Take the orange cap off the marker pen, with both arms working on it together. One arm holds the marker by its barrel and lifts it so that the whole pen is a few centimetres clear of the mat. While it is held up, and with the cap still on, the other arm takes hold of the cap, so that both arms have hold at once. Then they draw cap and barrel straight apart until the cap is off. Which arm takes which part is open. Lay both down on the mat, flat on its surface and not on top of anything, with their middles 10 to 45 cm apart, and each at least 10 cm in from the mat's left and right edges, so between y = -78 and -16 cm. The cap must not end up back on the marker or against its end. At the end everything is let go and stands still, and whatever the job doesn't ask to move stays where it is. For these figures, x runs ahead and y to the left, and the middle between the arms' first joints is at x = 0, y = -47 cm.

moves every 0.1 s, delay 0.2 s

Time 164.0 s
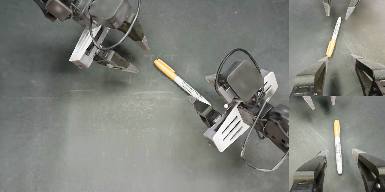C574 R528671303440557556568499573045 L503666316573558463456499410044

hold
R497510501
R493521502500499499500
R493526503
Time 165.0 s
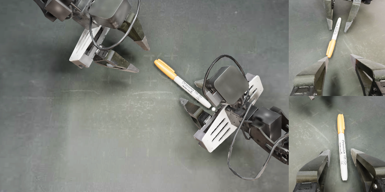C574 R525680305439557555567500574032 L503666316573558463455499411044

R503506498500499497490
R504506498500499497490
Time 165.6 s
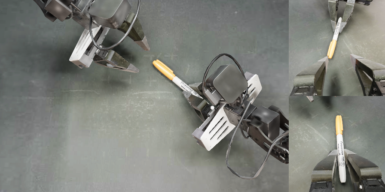C574 R524679305439556555567500574011 L503666316573558463455499411044

R503468501500482499490
R503467501500483499490
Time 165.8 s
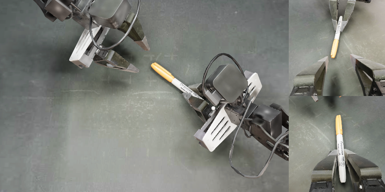C574 R524677304436557551562500578011 L503666316573558463455499411044

R503472501501484499490
R503484500501490499490
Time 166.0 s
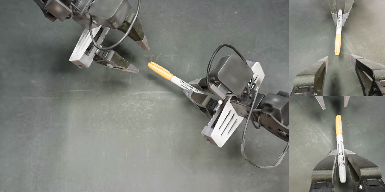C574 R524671304431557544554501584011 L503666316573558463455499411044

R504495500501495498490
R504501499
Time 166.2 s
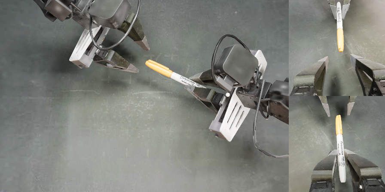C574 R523666304427557538546501589011 L503666316573558463455499411044

R504503499
R504502501
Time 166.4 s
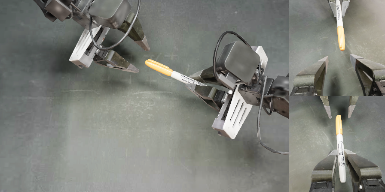C574 R523665304426557536544501590011 L503666316573558463455499411044

R504502501
R502502500
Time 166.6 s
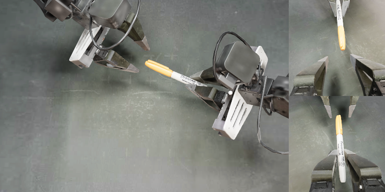C574 R523665304427558536544500590011 L503666316573558463455499411044

R501501501
hold
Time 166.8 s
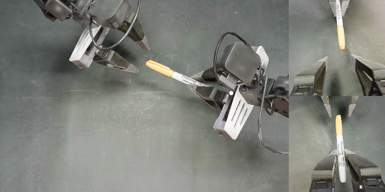C574 R524666304427558536544500590011 L503666316573558463455499411044

hold
hold
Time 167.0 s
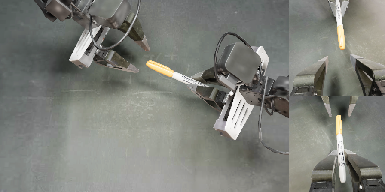C574 R524666304427558536544500590011 L503666316573558463455499410044

hold
L507500495
L513502490499499499500
L520501486
L525502482499500497500
L524503484499501498492
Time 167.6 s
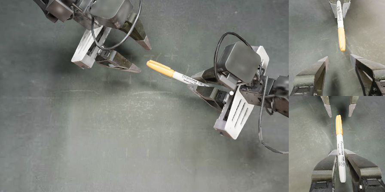C574 R524666304427558536544500590011 L504666316574557464457499410044

L520503487499500498492
L515502492499500499491
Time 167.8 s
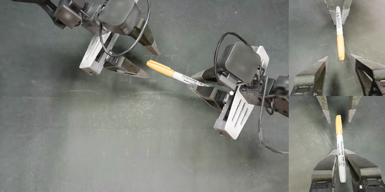C574 R524666304427558536544500590011 L508666313575556464457499410042

L510503495499500500494
L507503497500500500465
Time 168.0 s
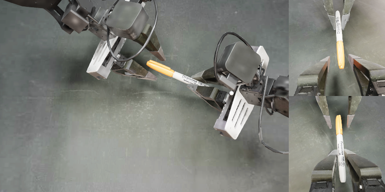C574 R524666304427558536544500590011 L511666311576555464457499410036

L505503496500500500467
L505503496500501500481
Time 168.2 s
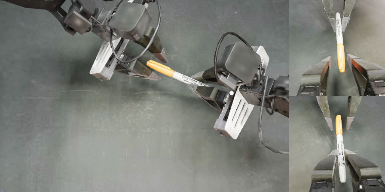C574 R524666304427558536544500590011 L512666311576554464457500410025

L504502497499500500489
L504503497499500500489
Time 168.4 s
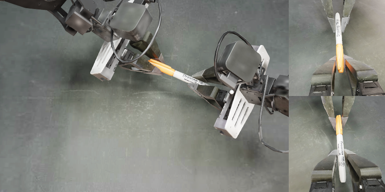C574 R524666305427558536544500590011 L512666311576554464457500410011

R499498498 L504501497500501500489
R500498498 L501501498
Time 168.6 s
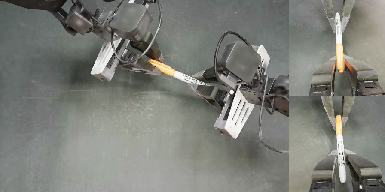C574 R525666305427558536544499590011 L512666311576554464457499410011

R502497497 L499500498
R504497496 L496500499
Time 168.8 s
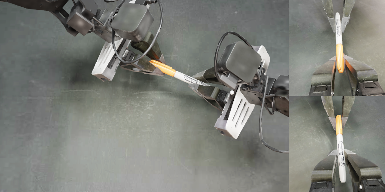C574 R525666305428559536544499590011 L512666311576554464457499410011

R506497495 L493501501
R509498495 L489501505
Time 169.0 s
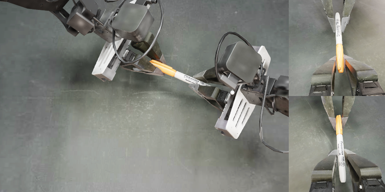C574 R525666305428559536544499590011 L513666311576554464457499410011

R512498494 L484502507
R515499493 L480504510
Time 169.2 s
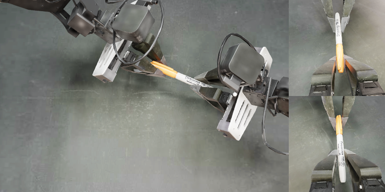C574 R526666304427558536544500590011 L513666310576553463457499410011

R519502492 L475508514
R520507492500501500490 L473510515
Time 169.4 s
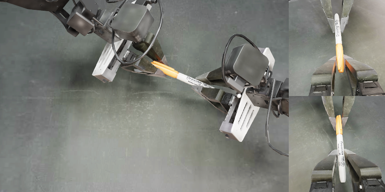C574 R527665303426557536544500590011 L512665310576552462456500410011

R519509491 L475510511
R516520491501500501490 L479516510500499502490
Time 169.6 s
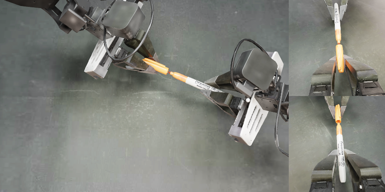C574 R530666302427558536544499590011 L509667312576554463456499410011

R512528493501499501490 L483521510
R508530496 L487527507500499503490
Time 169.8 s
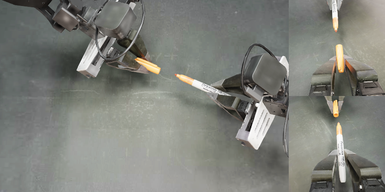C574 R533667300426557537545500589011 L505669313575554463456500410011

R506528497 L489528504500499503490
R504522497501499500490 L491523502
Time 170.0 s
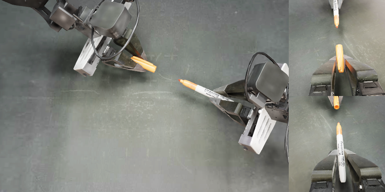C574 R535672300426556537545500589011 L504672314575555463456500410011

R503517498 L492519503
R503512498 L492514503
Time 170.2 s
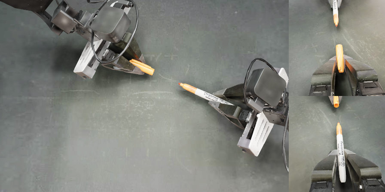C574 R535676299426555537545499590011 L503676315575555463456500410011

R503508498 L492511503
R502504498499500500522 L493507503499499502521
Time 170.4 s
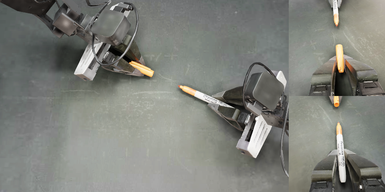C574 R535679299425555537544499590011 L503678315575556463456500410011

R502503498499500500522 L492507503499499502521
R503503499499500500517 L492508503500499502516
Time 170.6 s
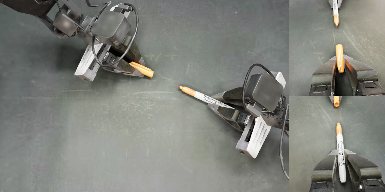C574 R535679299425554537544499590013 L503678315575555463456500410013

R504503500 L492507503
R504503500 L492507503
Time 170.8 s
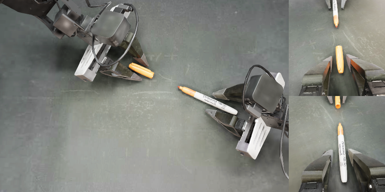C574 R535679299424554537543499590030 L503678314575555463456500410029

R504503500 L492507503
R504503501 L493506503
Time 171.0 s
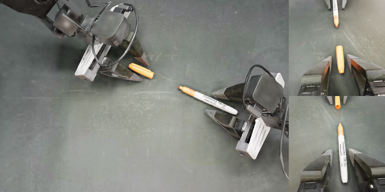C574 R535679299424554537544500590032 L503678314575555463456501410030

R504495500500500499510 L493499503499499502511
R505488499500500499510 L492492503499499502511
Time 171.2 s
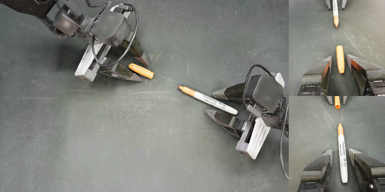C574 R535679299424554537544500590032 L503678314575555463456501410030

R506474497500500499516 L488478506500499502517
R507463495500500501512 L487465509500499501511
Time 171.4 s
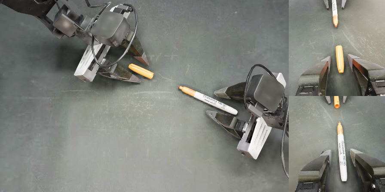C574 R536679299425555537544500590038 L503678314574556463455500411037

R511458491500500502516 L484457511501499499516
R515459490500500501511 L482455511501500499511
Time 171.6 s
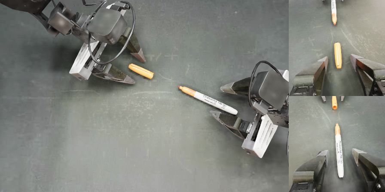C574 R538675299426556538545499590048 L501676315573557463456498410048

R513468490499499501506 L483464508501500499506
R510477491 L485473506
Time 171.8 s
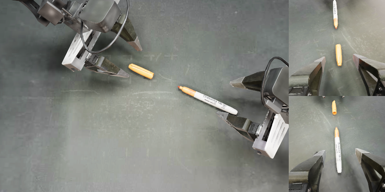C574 R540668297426555538544498590058 L498669317573557464457498410057

R505488495 L491485503
R501494497 L496491501
